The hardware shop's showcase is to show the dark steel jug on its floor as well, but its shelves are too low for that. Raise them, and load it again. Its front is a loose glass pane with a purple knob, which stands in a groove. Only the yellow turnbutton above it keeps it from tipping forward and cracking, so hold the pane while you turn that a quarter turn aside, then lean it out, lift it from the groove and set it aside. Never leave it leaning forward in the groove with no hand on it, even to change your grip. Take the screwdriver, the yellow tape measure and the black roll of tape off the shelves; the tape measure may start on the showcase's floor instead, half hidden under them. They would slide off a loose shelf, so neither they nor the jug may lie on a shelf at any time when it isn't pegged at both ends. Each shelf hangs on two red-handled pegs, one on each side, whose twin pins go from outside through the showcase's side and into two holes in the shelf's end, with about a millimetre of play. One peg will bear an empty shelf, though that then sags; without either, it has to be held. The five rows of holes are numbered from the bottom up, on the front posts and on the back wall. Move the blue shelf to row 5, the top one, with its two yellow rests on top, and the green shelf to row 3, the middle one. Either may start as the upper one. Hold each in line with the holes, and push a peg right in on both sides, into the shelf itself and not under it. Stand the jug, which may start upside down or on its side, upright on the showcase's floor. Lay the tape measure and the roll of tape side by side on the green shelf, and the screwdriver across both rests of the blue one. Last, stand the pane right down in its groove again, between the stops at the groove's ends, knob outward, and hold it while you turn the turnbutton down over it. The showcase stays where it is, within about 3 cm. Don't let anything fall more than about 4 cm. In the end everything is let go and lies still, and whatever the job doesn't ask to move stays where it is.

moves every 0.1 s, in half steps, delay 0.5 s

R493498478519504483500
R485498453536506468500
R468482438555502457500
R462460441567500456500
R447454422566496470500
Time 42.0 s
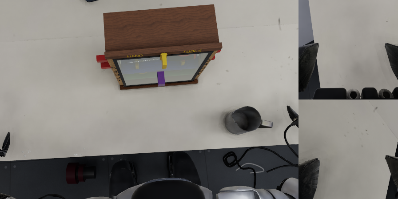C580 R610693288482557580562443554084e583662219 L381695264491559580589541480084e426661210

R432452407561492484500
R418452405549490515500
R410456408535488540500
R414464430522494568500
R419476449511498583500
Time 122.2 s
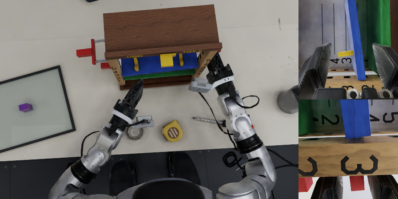C580 R537676319466501594499400500030e570678235 L492678295549501587499600500052e440681220

L513500521
L528498540
L531502550
L525508546
L519510541
L518506537
L514504531
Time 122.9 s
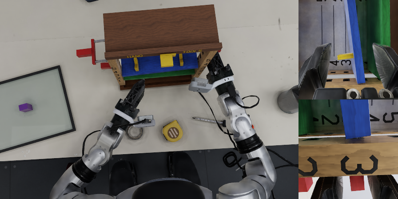C580 R537676319466501594499400500030e570678235 L494677296550500586500600500052e441682221

L512502527
L509502521
L507500514
L503498508
L504496504
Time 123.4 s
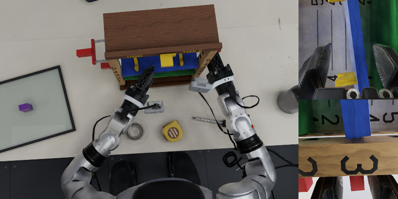C580 R537676319466501594499400500030e570678235 L500678306550501587500600500052e447684231

L502494504
L502494504
L502492504
L502494502
L502496502
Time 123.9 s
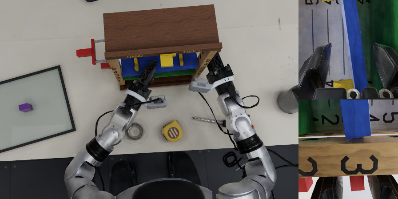C580 R537676319466501594499400500030e570678235 L500679308550502587499600499052e449684234

hold
hold
L500498500500498498460
L500496500500498498460
L500494500500500500463
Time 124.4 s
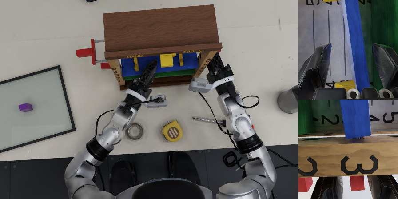C580 R537676319466501594499400500030e570678235 L501678309550501587499600499052e449684234

L498492498500500500481
L498500498498500502488
L498498500498500502488
L498498500500500502488
L498498500
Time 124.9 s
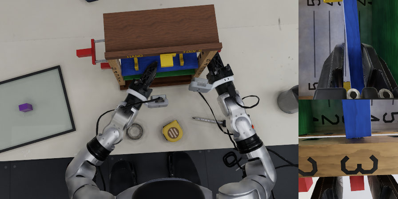C580 R537676319466501594499400500030e570678235 L501678309550500587500600500016e449684234

hold
hold
hold
hold
hold
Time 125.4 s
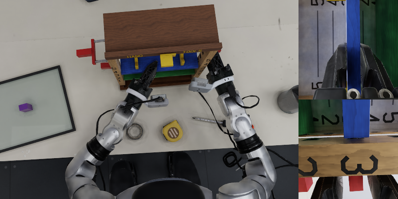C580 R537676319466501594499400500030e570678235 L501677309550500587500600500013e449683235

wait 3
R500500500502500500470
R500500500502500500471
R500500498500500500485
R500500498500500500485
R500500498500500500485
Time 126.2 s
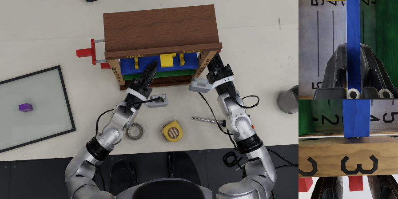C580 R537676319466501594499400500030e570678235 L501676309550500587500600500013e449683235

R502500500
R510500501
R516500501
R524500502
R530500502
R536500502
R540500505
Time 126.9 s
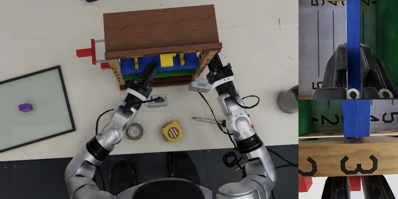C580 R537675319465500594499400500016e570677235 L501676309550500587500600500013e449683235

R540500505
R540500507500506502490
R540500507
R538500506
R538500506500506502490
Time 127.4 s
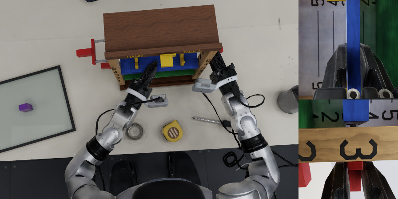C580 R539675319462500593499400500016e571676234 L501676309550500587500600500013e449683235

R538500506
R528500504
R528500504
R528500504
R526500506
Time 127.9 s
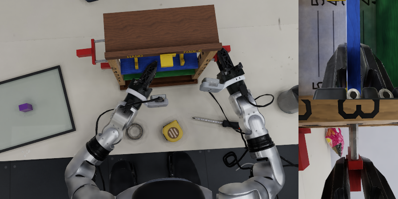C580 R544675320463500593499400499016e574674234 L501677309550501587499600499013e449683235

R526500506
R528500506
R528500506
R522500503
R512496503
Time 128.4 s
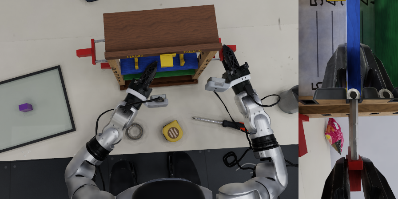C580 R548675320463500593499400499016e575673233 L501677309550501587499600499013e449683235

R506496500
R506496500
R506496502
R506496502
R506498500
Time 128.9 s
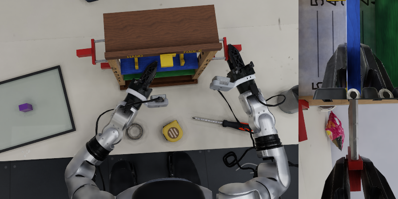C580 R551676321465500594499400500016e576672233 L501677309550501587499600499013e449683235

R504498500
hold
hold
hold
R514494501 L500486498
R528486504 L500474498
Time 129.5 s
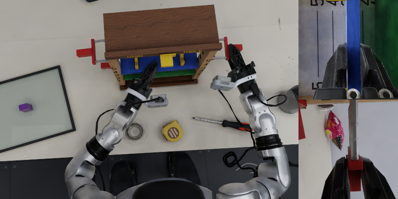C580 R552675321465500594500400500016e576672233 L501677309550501587499600499013e449683235

R522462501 L498464498
R510442501 L496458500
R496428500 L496458500
R496432500 L498460500
R488448499 L496460502
R484462499 L496462504
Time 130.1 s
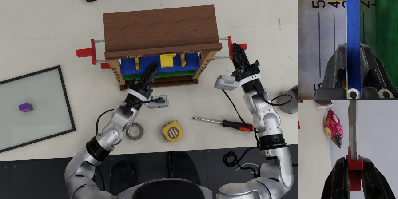C580 R556673321466501594499400500016e577670234 L501674308551501586499600499013e449683235

R482480499 L496464504
R482488499 L496468504
R486496499 L496472504
R488500499 L496474504
R494500502 L496480504
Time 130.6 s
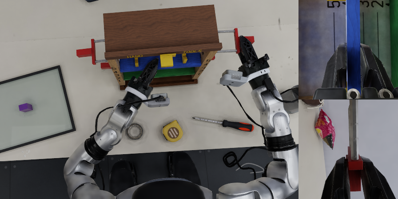C580 R554661321465500594500400500016e579667234 L501666308551501586499600499013e448682237

R496500502 L496486504
L496490504
L496492502
L496492502
L496492502
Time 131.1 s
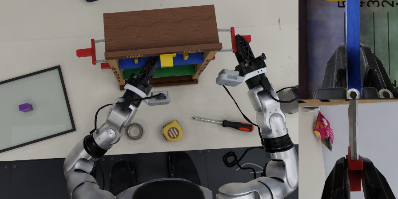C580 R551660320465500594501400500016e579668234 L502662308551501586499600499013e448680240

L496494504
L498494502
L500496502
hold
hold
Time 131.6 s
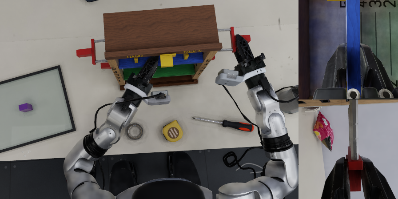C580 R551660320465500594500400500016e579668235 L501661308551501586499600499013e448680240

hold
hold
R494500498500496500490
R490498495500492498490 L498502500
R486498495500492498490
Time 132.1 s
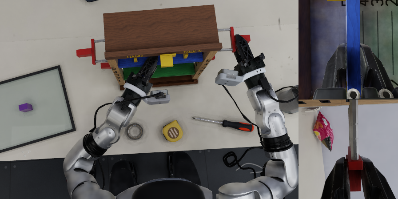C580 R551660321465500594500400500016e579668235 L501660309550501586499600500013e448680240

R484500497500494500490
R490500499
R488500499
R486500501
R486500501
R486502499
R486502497
R486500499
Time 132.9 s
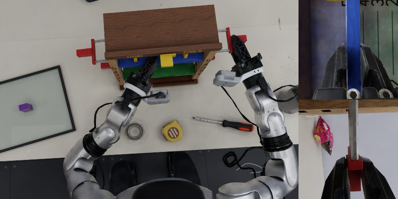C580 R548659320462500592499400499016e578668235 L501660309550501586499600500013e448680240

R486500499
R486500499
R486502497
R482502497
R478500497
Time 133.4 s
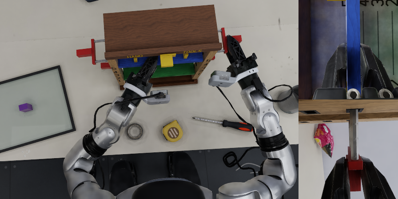C580 R545659320461500592500400500016e577669236 L501660309550500586499600500013e448680240

R476500496
R500500500500500500490 L500500500
hold
hold
hold
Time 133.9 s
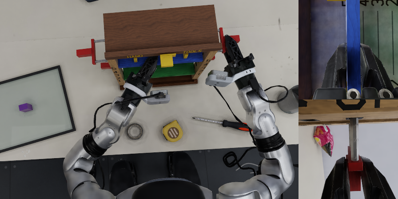C580 R544659320464500593500400500016e577670236 L501660309550500586499600500013e448680240

hold
R492500499
R484500499500502500490
R478500499
R472498496
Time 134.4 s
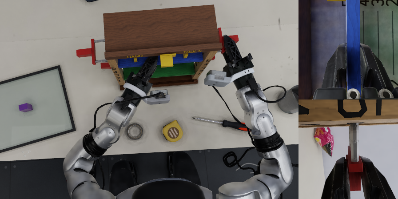C580 R543659320464500593500400500016e576670236 L501660309550500586499600500013e448680240

R470498496
R474498496
R480498497
R482498497
R482498497
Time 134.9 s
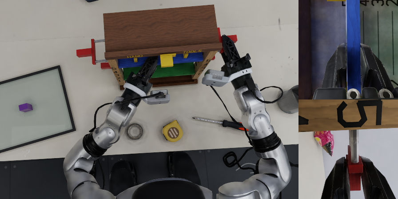C580 R541659320465500594500400500016e575671237 L501660309550501586500600500013e448680240

R482498497
R480498497502500498490
R474498496
R472498496
R472498496
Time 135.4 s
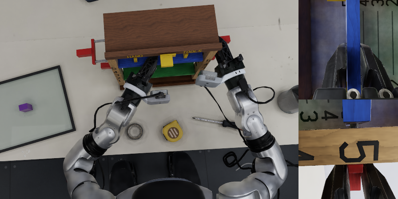C580 R538659320465500594500400500016e574672238 L501660309550501586500600500013e448680240

R476498494
R478498495500494500490
R482498495
R482498495
R482498495500494500490
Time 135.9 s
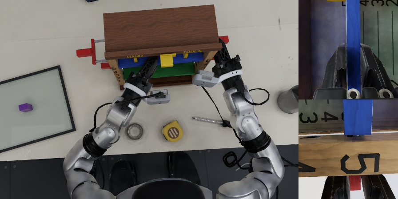C580 R537659320468500595500400500016e573673239 L501660309550501586500600500013e448680241

R482498497500494500490
R482498497500494500490
R490498497502494498518 L500502500500500500540
R498498498502494500518 L500502500500500500540
R508498493500496500514 L502508500500500500530
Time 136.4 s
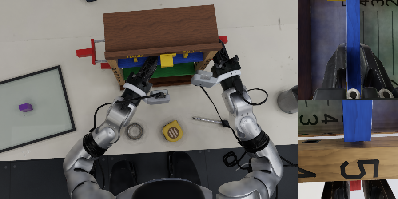C580 R536659320468500595500400500016e572673239 L501660309550501586500600500013e448680241

R519498485 L502512500500500500510
R524500469 L497516492
R523500457500498502500 L495514482
R522496441502490502500 L488508465
R525494429502482502500 L481500453
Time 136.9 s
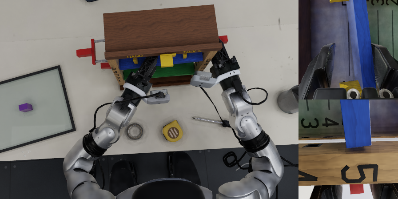C580 R535659319465500594499400499032e573673237 L501660309550500587500600500051e448680240

R507492424502476504500 L462496441
R487490425504472506500 L448494435500498500500
R436492442508470506500 L417490445500490498500
R397500457508472505500 L393484457502482496500
R389508475502476500500 L376486472504474494500
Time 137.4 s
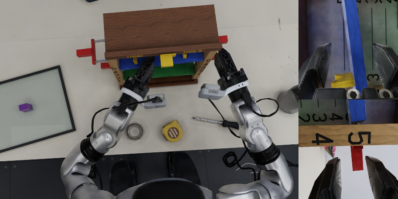C580 R541661308460502592498400501033e577671229 L497663304549501587499600499051e444680234

R405518486494480496500 L373486480506470494500e482474413
R436520494490488495500 L389488487506470496500e496486432
R458520495490494495500 L400492490504470500500
R484516497492498497500 L430498492500478500500
R494510500 L452502493498484500500
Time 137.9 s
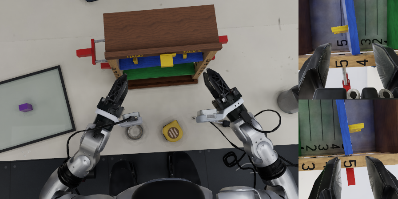C580 R528659297442495581502400496033e579670222 L479664294539503592498600498051e435677218

R502510500e494508496 L478504497498492498500
R502510500e494508496 L490508497
R504508502 L496510498
R506510502 L498510498
R504508502 L498510500
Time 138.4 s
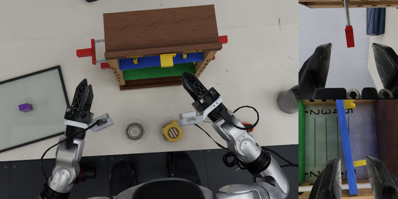C580 R516660295435498576500400498033e575674228 L456661291518499598498600501051e433672204

R502506500 L500512500
L500510500
L500508498
L500506498
hold
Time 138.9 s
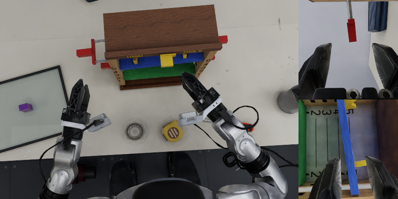C580 R517661295435499576500400499033e575675228 L455661291517498599498600502051e433672204

hold
hold
R485500519500502500519 L504496524500502500488
R470500538500502500519 L507496549500502500488
R465502546500502500510 L508500563498502500494
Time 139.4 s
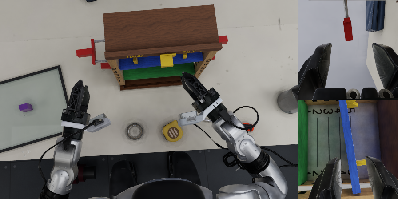C580 R517661295435500576500400500033e574675229 L455663291516500599499600500051e433672204

R469508542 L504508562
R474508536 L504508556
R474504534 L505508548
R478502529 L503508542
R482500525 L503504540
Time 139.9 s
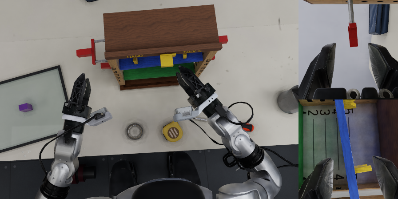C580 R513660299435498576501400499051e572677233 L456661296519498598500600502040e432673209

R489500517 L502502534
R491498511 L502500530
R496496506 L501498520
R498492504 L501494514
R498492502 L499494508
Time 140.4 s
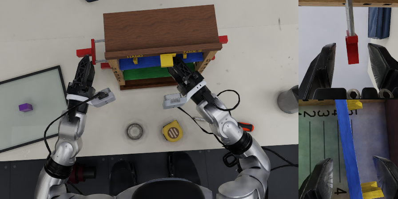C580 R507661307436500577501400500051e566678241 L458662308519500598501600499040e433674221

R498490502 L500490504
R498490500 L500490502
R498494500 L500488502
R500496500 L500488502
R498496500 L500490502
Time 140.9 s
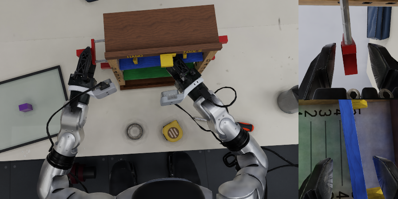C580 R506662309436501577500400501051e565678243 L458663313518502598501600498040e434675226

L500494500
L500496500
hold
hold
R500498500500500500460 L500496500502500500460
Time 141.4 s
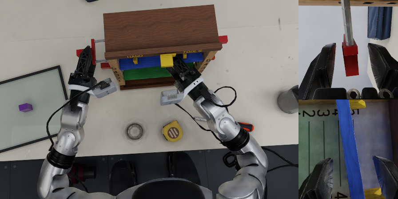C580 R506661309436500577500400500051e565677243 L458662313518501598500600499040e434674227

R500496500500500500460 L500494500502500500460
R500494500500500500463 L500492500502500500475
R500492500500500500482 L500502500498500500485
R502498500498500500488 L500500500498500500485
R502500500498500500488 L500498500498500500485
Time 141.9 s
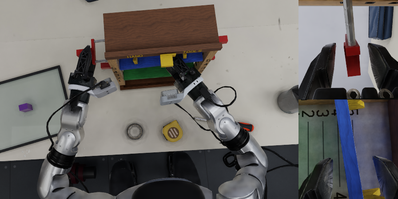C580 R506661309436500577500400500037e564677243 L458662313518501598500600499025e434674227

R502496500500500500488
R502496500 L500496500
R502496500
R502496500
R502496500
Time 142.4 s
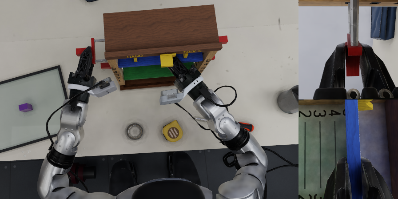C580 R506660309436499577500400499013e564677244 L459661313518500598500600500016e434674227

R502496500
R500496500
hold
hold
hold
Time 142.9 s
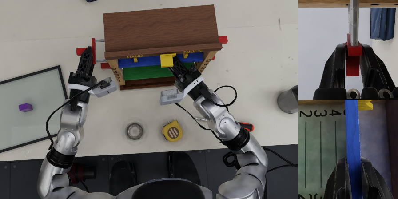C580 R506660309436500577499400499013e564677244 L459660313518500598499600500016e434674227

L506498500
R500498502 L512500499
R500498502500502500490 L514500499
L518500499
L520500501
L520500501
L522500499
